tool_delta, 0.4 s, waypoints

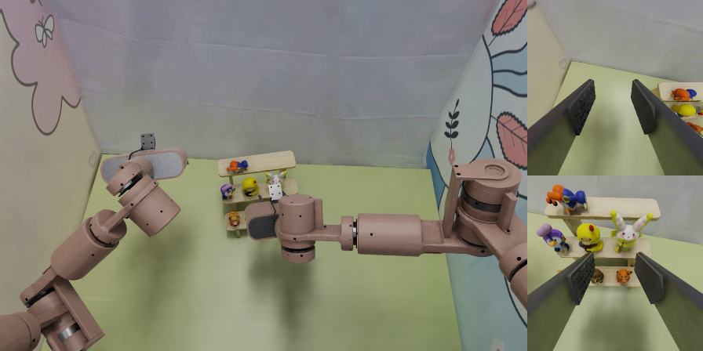R 21 902 487, -12 71 69, 99 0 17, 49. L -239 797 537, -8 77 64, 99 -1 14, 43. Camera 1062, 0 85 52, 100 0 0

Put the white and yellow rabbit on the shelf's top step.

R530522505500501501501 L500500500500500500501
